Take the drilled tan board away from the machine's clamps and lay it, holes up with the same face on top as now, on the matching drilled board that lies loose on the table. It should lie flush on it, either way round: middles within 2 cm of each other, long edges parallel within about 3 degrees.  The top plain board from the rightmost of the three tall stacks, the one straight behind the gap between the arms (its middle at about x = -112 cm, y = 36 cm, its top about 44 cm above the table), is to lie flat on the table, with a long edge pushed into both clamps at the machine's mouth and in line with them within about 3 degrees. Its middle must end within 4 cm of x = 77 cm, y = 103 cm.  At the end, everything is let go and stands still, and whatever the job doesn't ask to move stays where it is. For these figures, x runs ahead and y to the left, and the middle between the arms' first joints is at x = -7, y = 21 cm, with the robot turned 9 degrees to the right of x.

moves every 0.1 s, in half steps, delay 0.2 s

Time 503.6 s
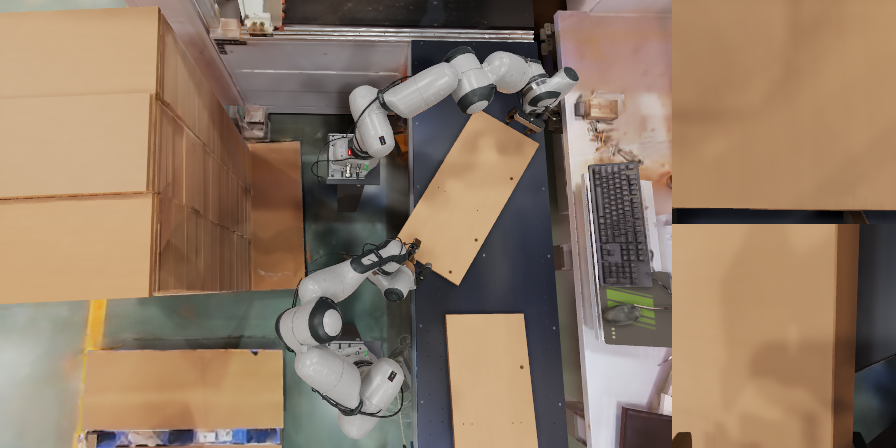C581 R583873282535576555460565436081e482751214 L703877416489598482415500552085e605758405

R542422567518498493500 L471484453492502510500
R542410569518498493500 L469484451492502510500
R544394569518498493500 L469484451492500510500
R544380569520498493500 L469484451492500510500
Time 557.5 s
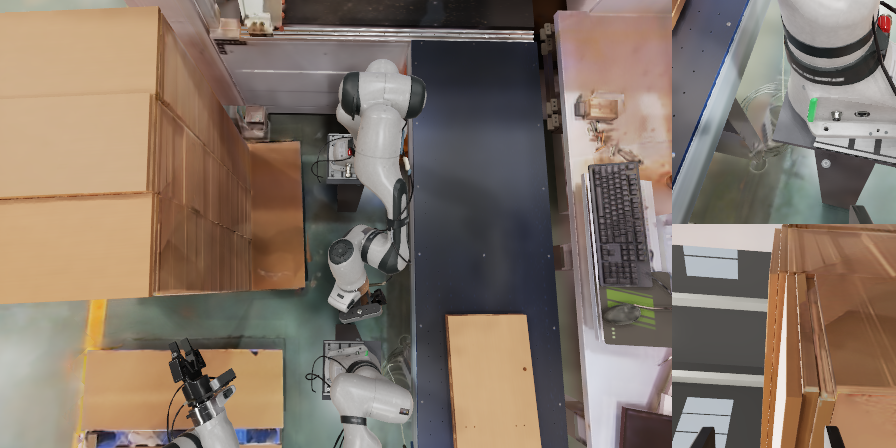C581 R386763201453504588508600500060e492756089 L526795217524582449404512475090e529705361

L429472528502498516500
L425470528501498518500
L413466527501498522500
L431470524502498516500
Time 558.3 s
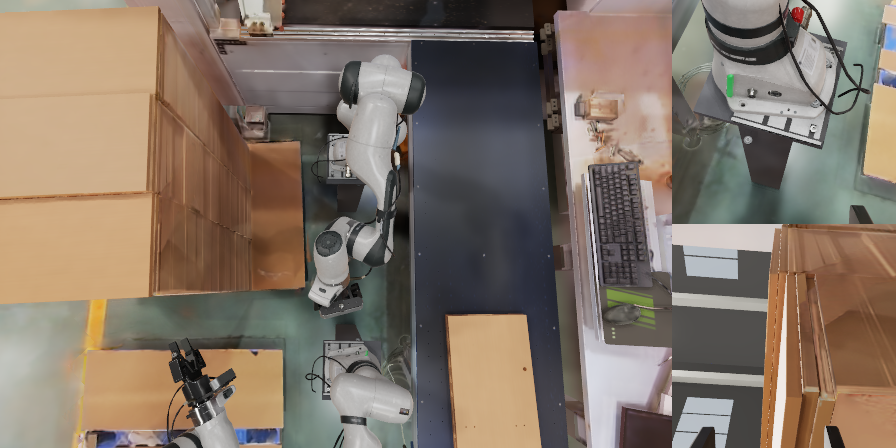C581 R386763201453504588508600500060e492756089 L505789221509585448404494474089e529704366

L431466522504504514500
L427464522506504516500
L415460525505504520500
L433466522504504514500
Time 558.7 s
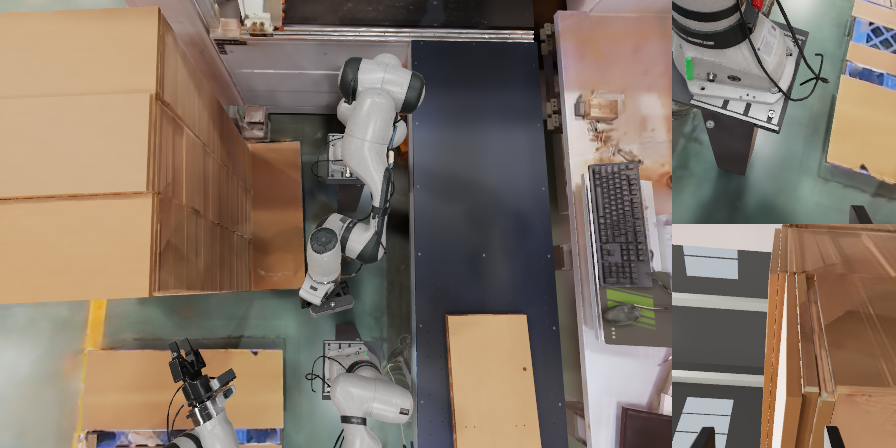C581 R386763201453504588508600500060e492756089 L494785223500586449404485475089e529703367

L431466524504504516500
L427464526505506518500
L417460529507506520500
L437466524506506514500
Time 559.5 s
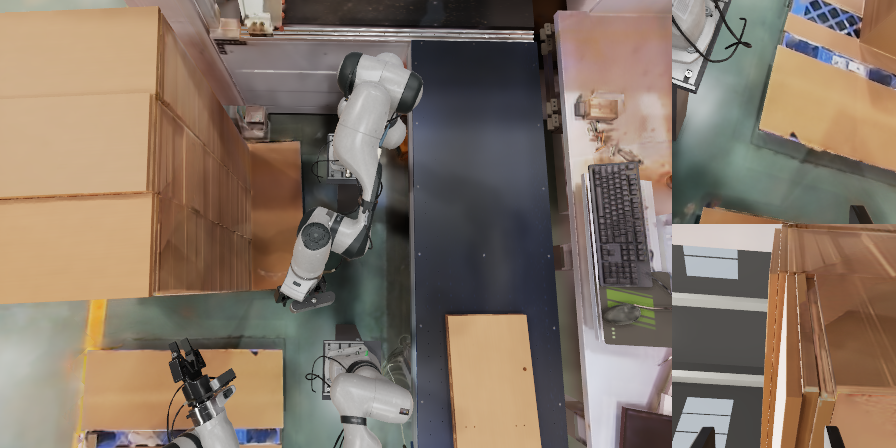C581 R386763201453504588508600500060e492756089 L471775228480586453409466477089e528703369

L437464530506506516500
L433460532506508516500
L421454536507508520500
L437462530506508514500
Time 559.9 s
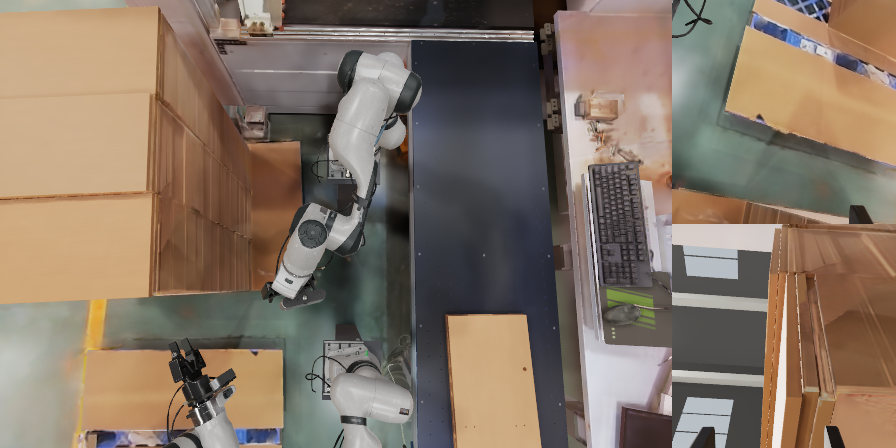C581 R386763201453504588508600500060e492756089 L461771231470584455412457479089e527703369

L437462532506508516500
L435458534506508516500
L425454540507510520500
L441462534506508514500
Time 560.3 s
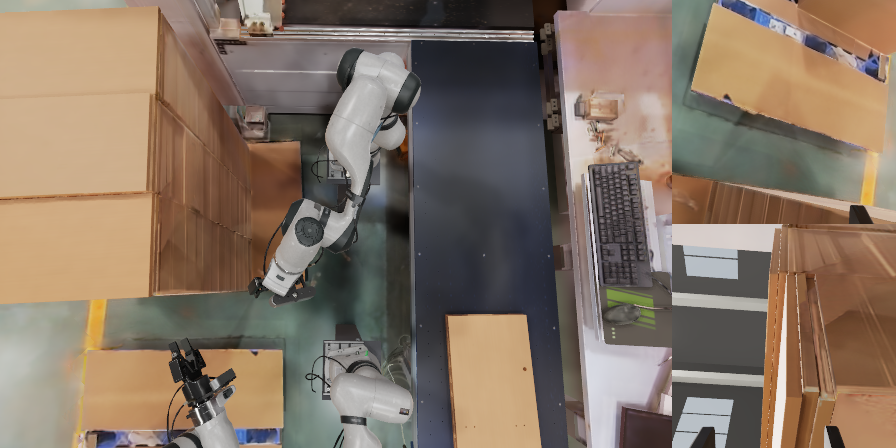C581 R386763201453504588508600500060e492756089 L451765234461582458416449480089e527703370

L441460534506508516500
L437456536505508518500
L427450542507510520500
L443460536506508514500
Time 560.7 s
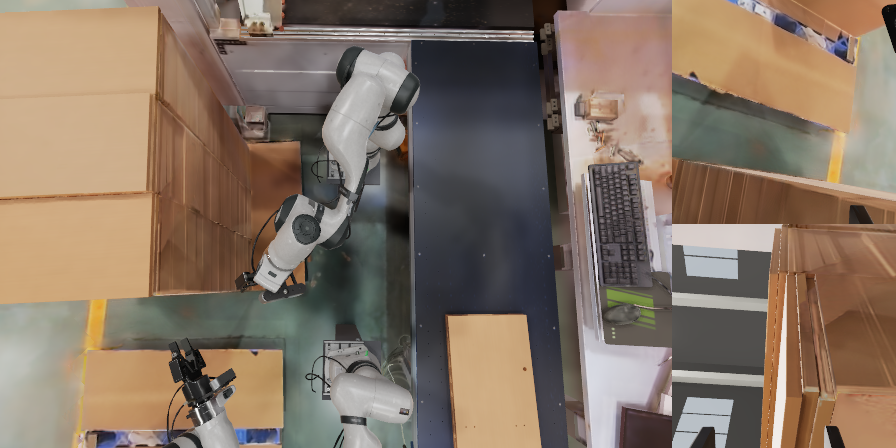C581 R386763201453504588508600500060e492756089 L441760239451578461421442482089e526703370

L431450544505510518500
L416438553507512524500
L398424567509516530500
L390416575509518532500
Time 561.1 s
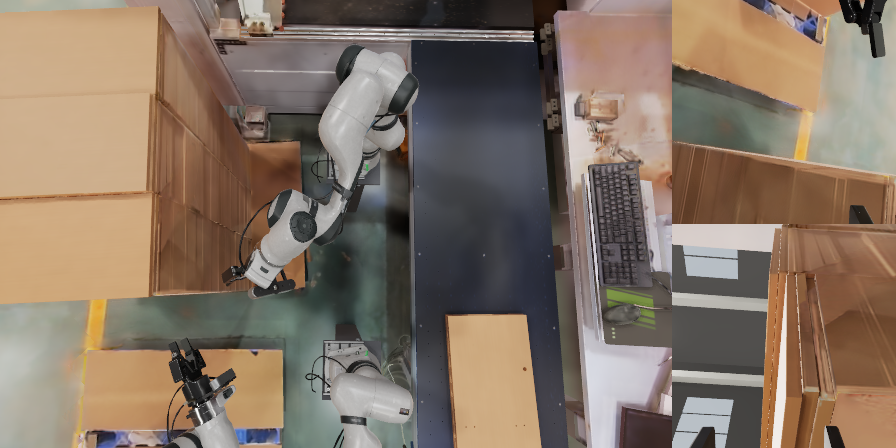C581 R386763201453504588508600500060e492756089 L431754243442574466427434483089e526703371

L390412577511518534500
L394412577511518534500
L428438554507512522500
L461464531504508512500
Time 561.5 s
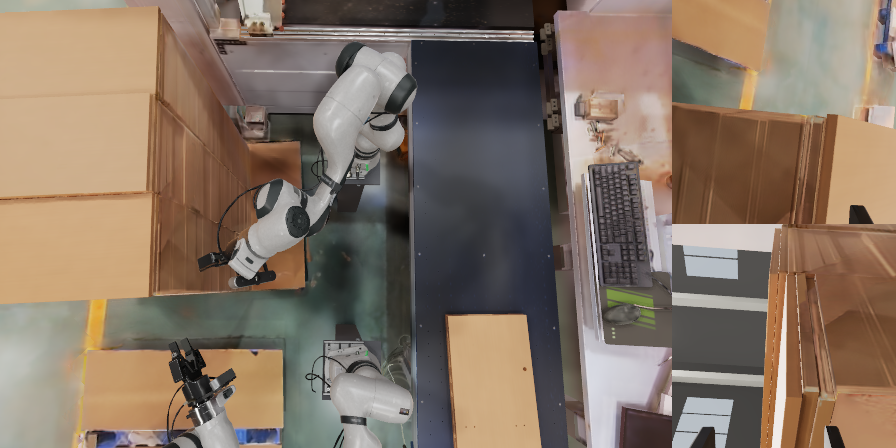C581 R386763201453504588508600500060e492756089 L414742254427563474439423484089e525703372

L486486514
L496494506
L498496506
L500498504
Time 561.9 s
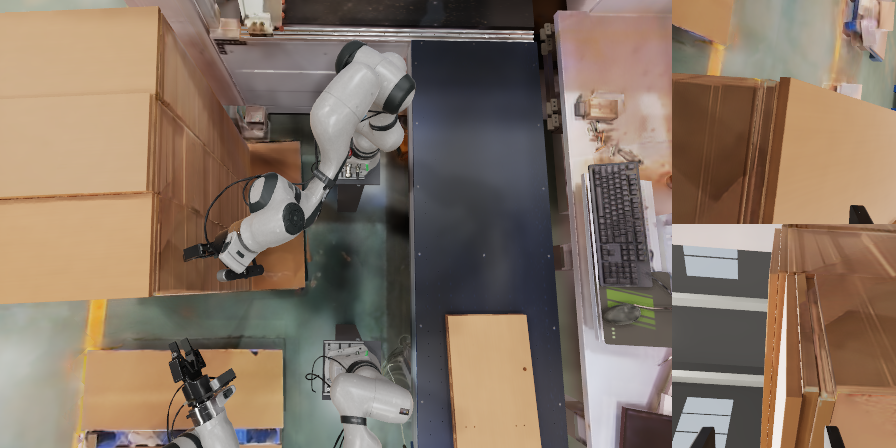C581 R386763201453504588508600500060e492756089 L408736258421558478444418485089e525703372

L500498504
hold
hold
hold
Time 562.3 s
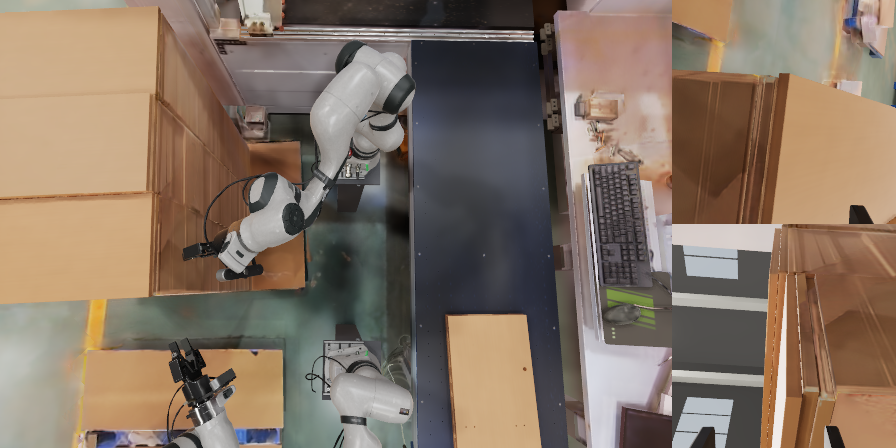C581 R386763201453504588508600500060e492756089 L407736259421558479444418485089e525703372

hold
L480514511500502498500
L455528527500504496500
L437540536500506496500
L425552540500506494500
L421556538500504494500
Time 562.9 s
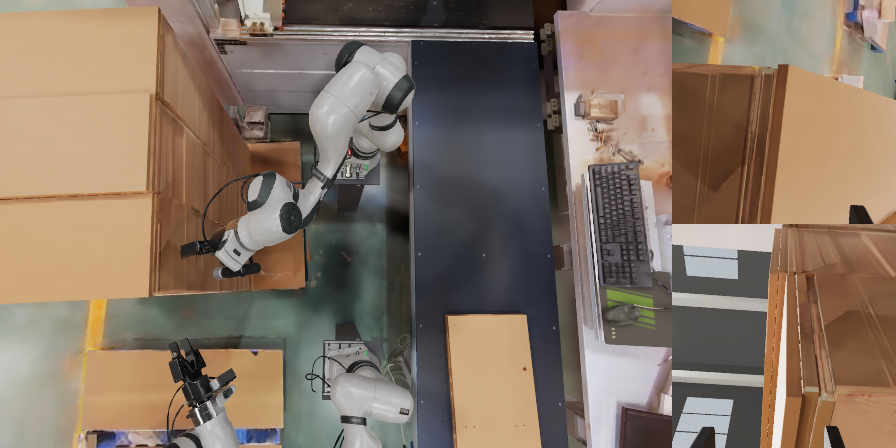C581 R386763201453504588508600500060e492756089 L404737262421558481444419486089e524703372

L421554534
L421552532498500496500
L423552532498500496500
L425550532500500496500
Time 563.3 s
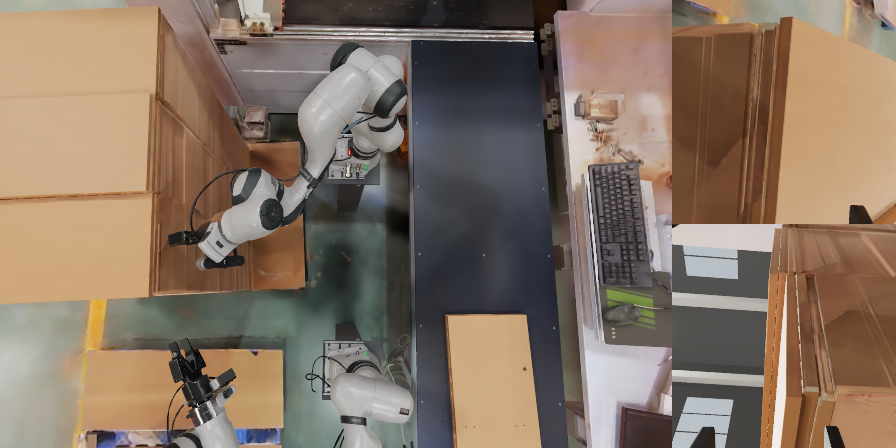C581 R386763201453504588508600500060e492756089 L393744269421560486441420489089e520704370

L423550532500500496500
L421548532500500496500
L419546530498498496500
L417546527498498496500
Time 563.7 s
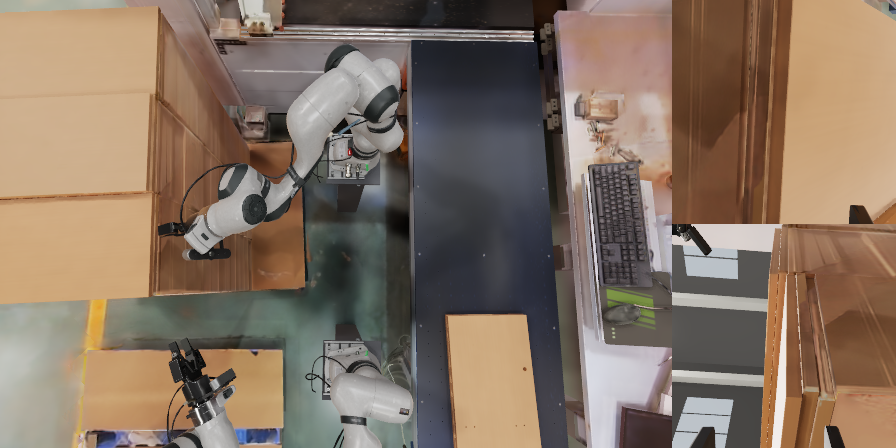C581 R386763201453504588508600500060e492756089 L383751276422562490439421491089e516705368

L415548525498498494500
L421546522
L423546518498498496500
L430544514
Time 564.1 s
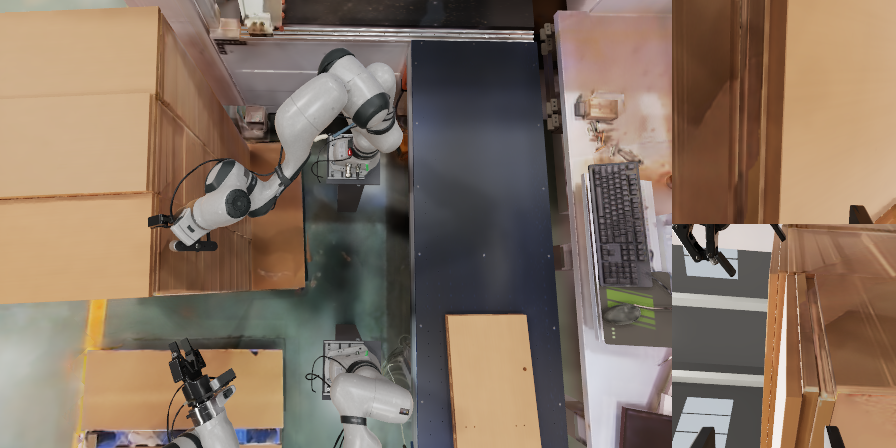C581 R386763201453504588508600500060e492756089 L372758283423563492437422493089e511706366

L436540510498498498500
L446532504
L454528499
L462526495498494498500
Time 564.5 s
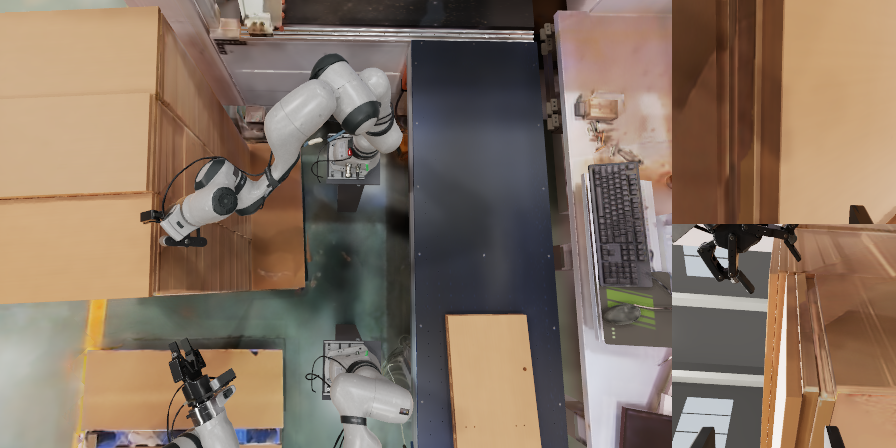C581 R386763201453504588508600500060e492756089 L365764287423564494436423494089e506708363

L466524495498494498500
L470522493498494498500
L472518493498494498500
L474518493498494500500
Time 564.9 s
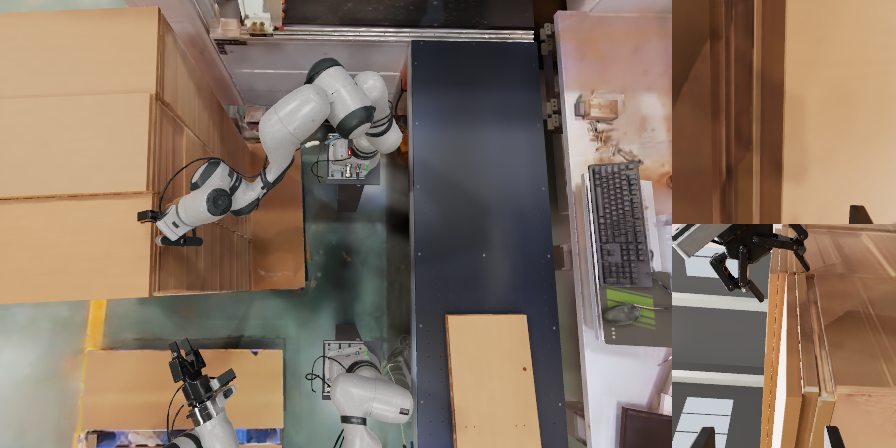C581 R386763201453504588508600500060e492756089 L360768288424565495436424494089e503710361

L474516495496494500500
L474516495496494500500
L476512495496494500500
L480508495496494500500
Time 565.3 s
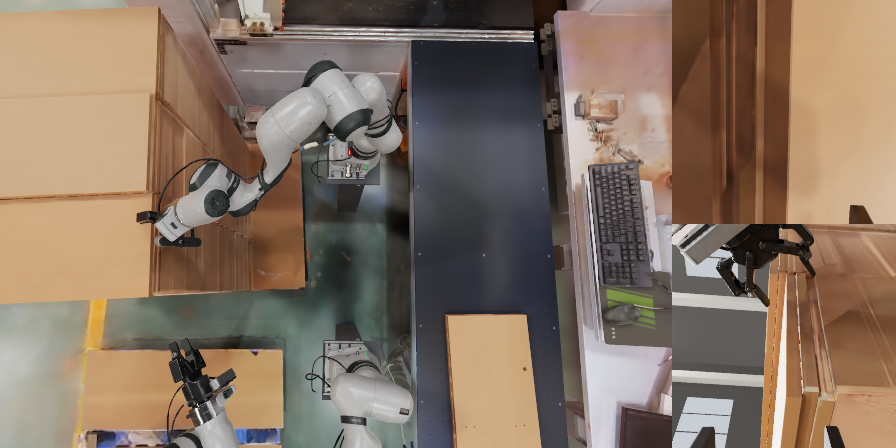C581 R386763201453504588508600500060e492756089 L358771287424565495435424494089e501711360

L484506496496494500500
L486504496496494500500
L486502496498494500500
L486502496498494500500
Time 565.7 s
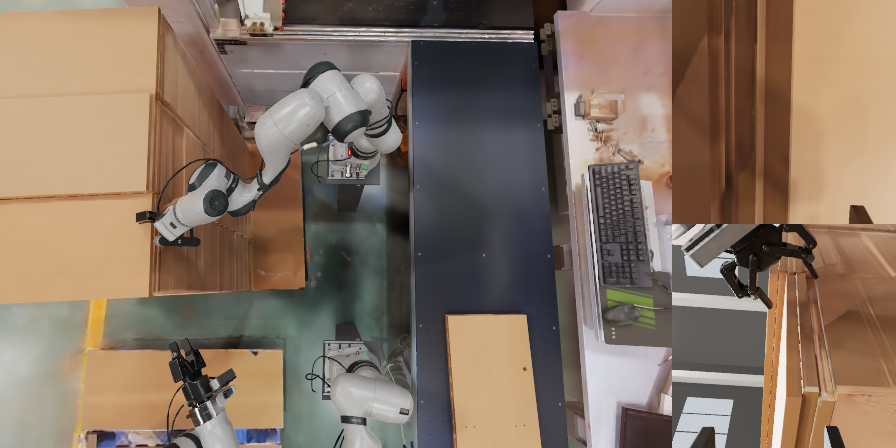C581 R386763201453504588508600500060e492756089 L357772288424565495435424494089e500711359

L488504496
L492504498
L496502498
hold
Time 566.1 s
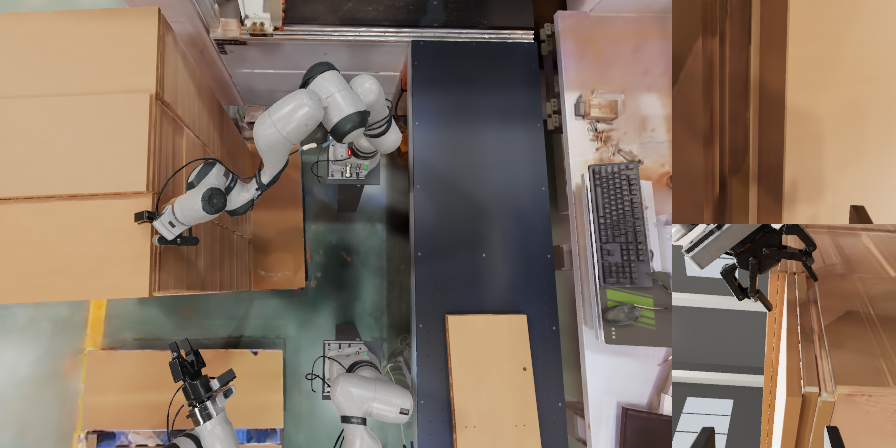C581 R386763201453504588508600500060e492756089 L356772287424565493436424494089e499712359

hold
hold
hold
hold
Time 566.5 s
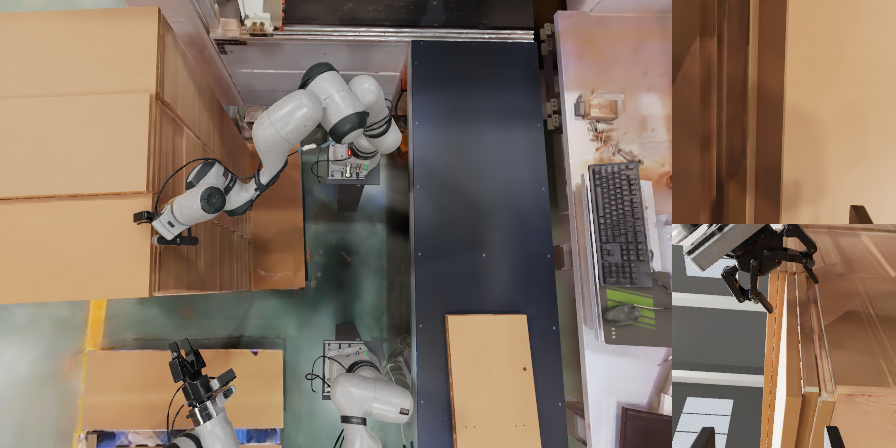C581 R386763201453504588508600500060e492756089 L355772287424565492436424493089e499712359

hold
L504506500
L504512500
L502520500
L502524500
L502532500
L500538502498502498500
L502544504500502498500
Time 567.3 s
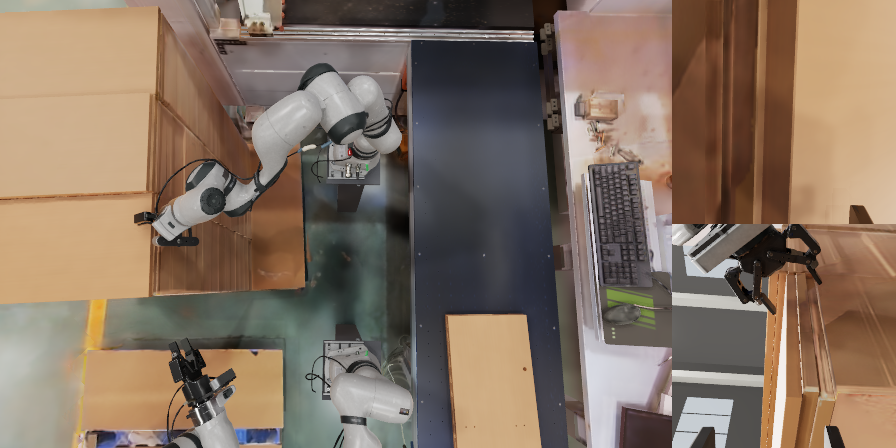C581 R386763201453504588508600500060e492756089 L355774287425565492435424493089e498713358

L506546504500504496500
L510550504500504494500
L518562505500504492500
L526570505500504490500
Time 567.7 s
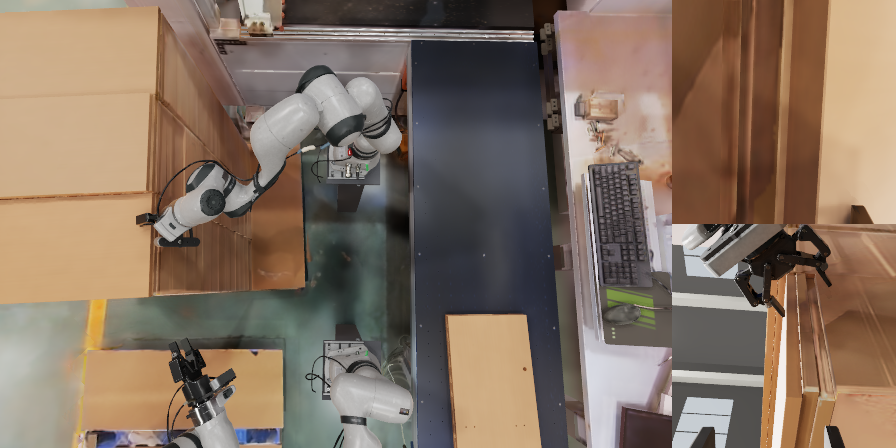C581 R386763201453504588508600500060e492756089 L355778287425566492435425492090e497713358

L534580503500504488500
L542582503502504486500
L552582504502504486500
L562580506502504486500
L572580506502504486500
L578584506502504486500
L586584507502504486500
L594582509502504486500
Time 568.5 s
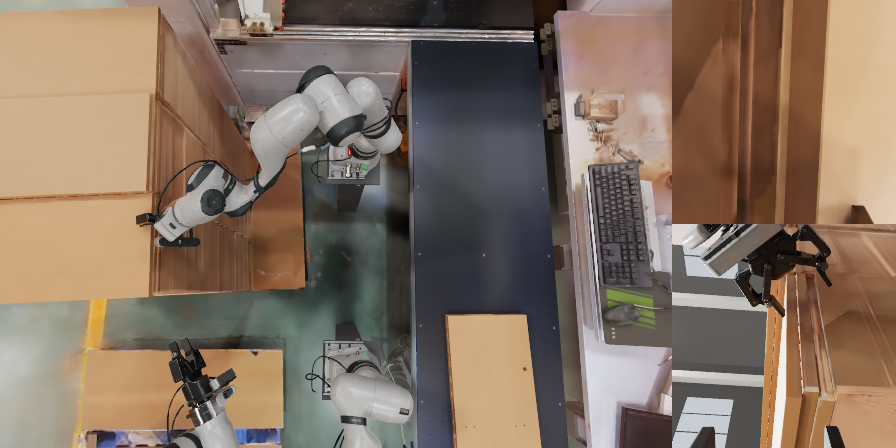C581 R386763201453504588508600500060e492756089 L355778286425566492435425493090e497713358

L598582509504504486500
L598586509504504486500
L604590511504504486500e541478519
L610590511504504486500
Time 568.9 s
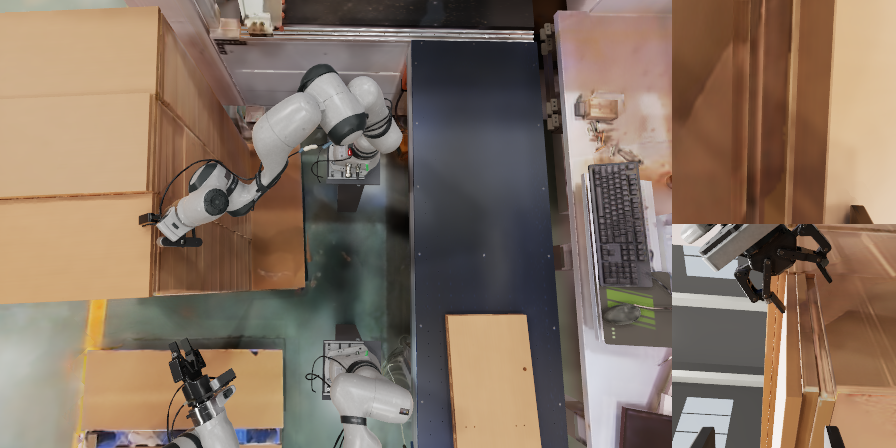C581 R386763201453504588508600500060e492756089 L357778286425565492435424493090e498713358

L608594511504504484500e541476521
L614592513504504486500e545474523
L612594515504504486500e543476521
L604596515504504484500
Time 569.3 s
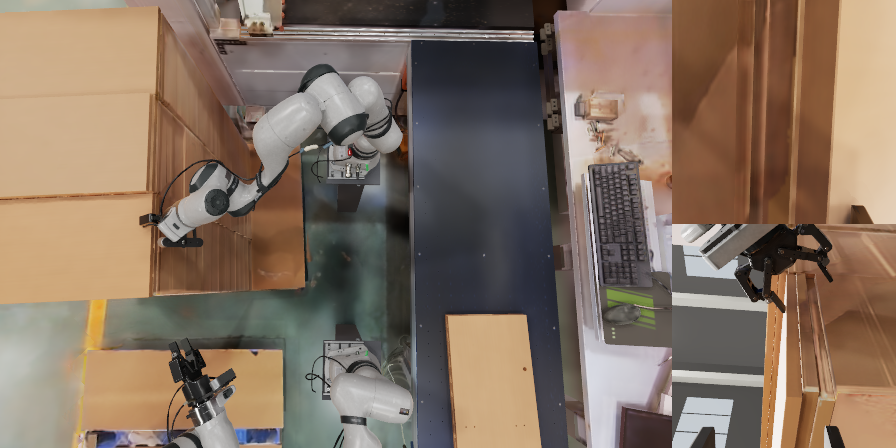C581 R386763201453504588508600500060e492756089 L357778286425565491435424493090e499712358

L600600515504504484500e533482517
L606600517504504484500
L598602517505504482500
L596604517505506482500
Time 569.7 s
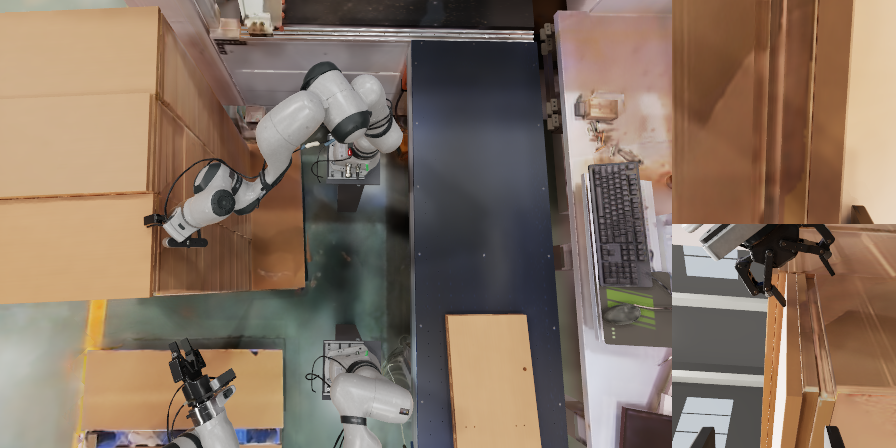C581 R386763201453504588508600500060e492756089 L360778286424564491436423493090e501711359

L594606517505506482500
L598608517505506482500e530486515
L598608517505506482500
L593608519505506482500
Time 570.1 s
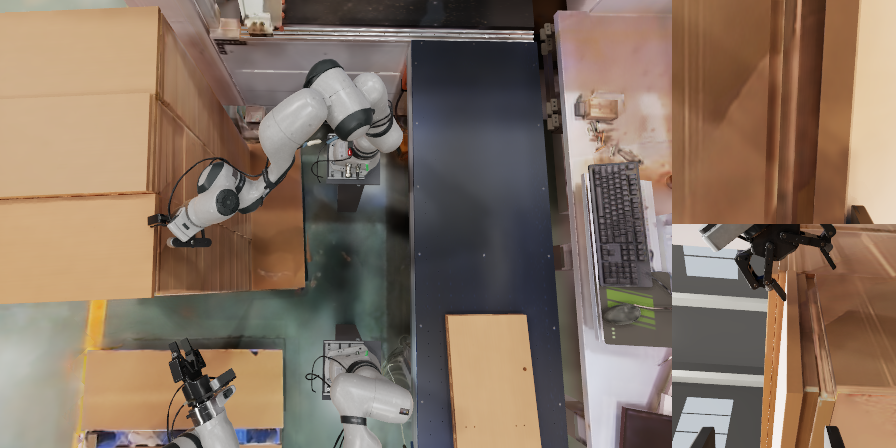C581 R386763201453504588508600500060e492756089 L363778286424564491436423492090e502710360

L587612519505506482500e524490511
L593612519505506482500
L591612519505506482500
L589618519505506482500e522490509
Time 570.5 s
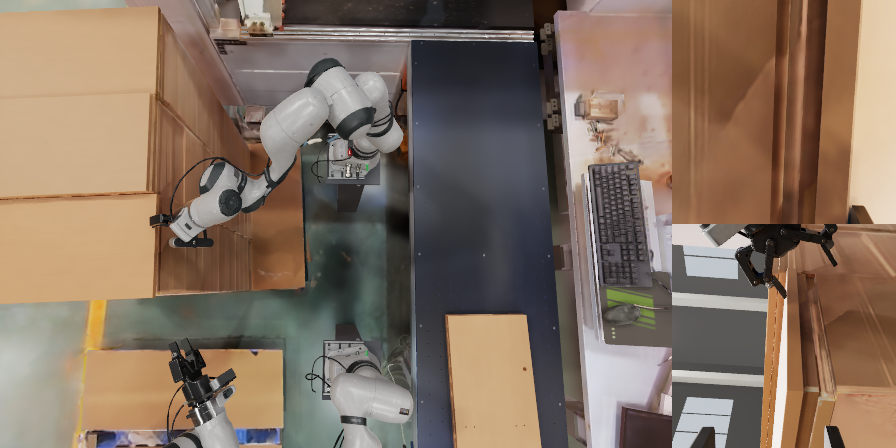C581 R386763201453504588508600500060e492756089 L364778286424564491437423493090e503710361

L585616519505506482500
L585620519505506480500e520492507
L581618518505506482500
L581618518505506480500
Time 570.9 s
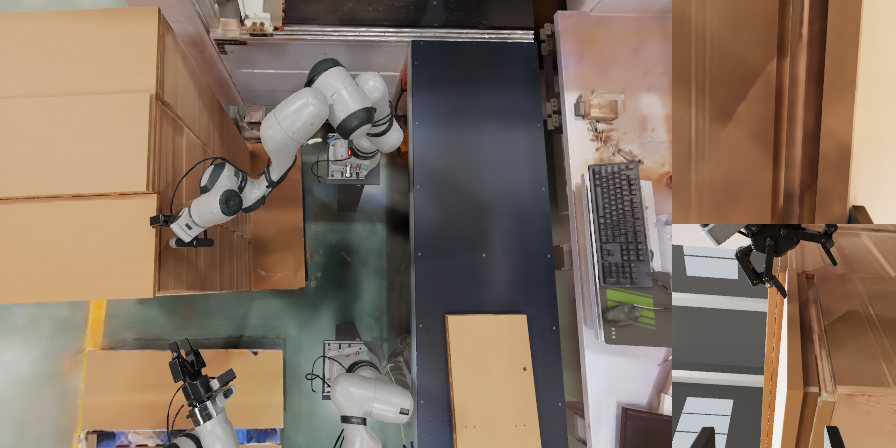C581 R386763201453504588508600500060e492756089 L364778286424564491437423492090e503710361

L579618518505506480500
L579618518505506480500
L579618518505506480500
L579618518505506480500
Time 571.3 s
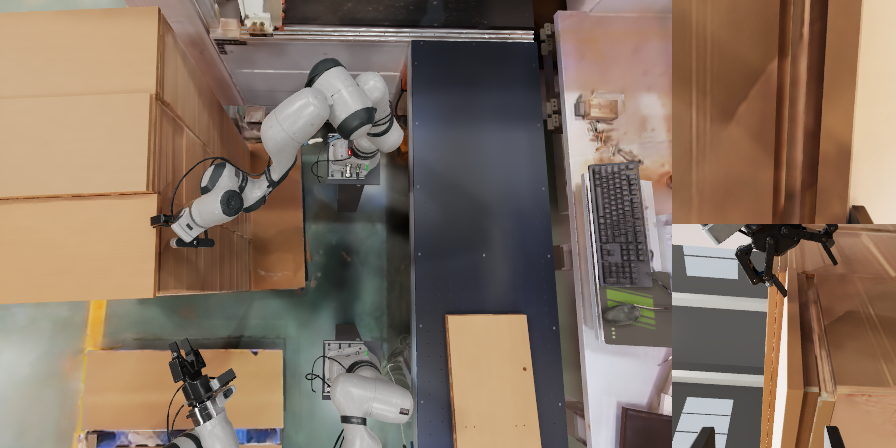C581 R386763201453504588508600500060e492756089 L364778286423563491437423492090e503710360

L579620518505506480500
L579620518505506480500
L579620518505506480500
L500500500500500500500
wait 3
L496498502
L490496504
L484494508500502498500
L478494509
L474494511
L474494511502504498500
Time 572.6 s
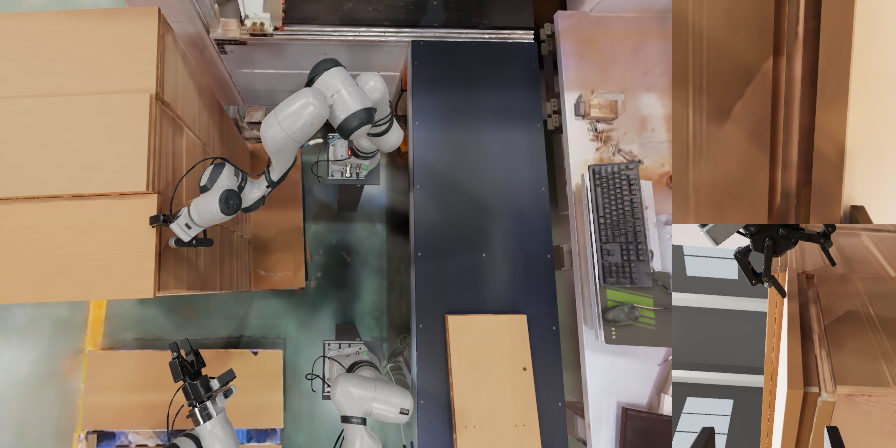C581 R386763201453504588508600500060e492756089 L364777286424564491436423493089e503710360

L478508509
L484522506502504496500
L492536506504504496500
L496542504504502494500
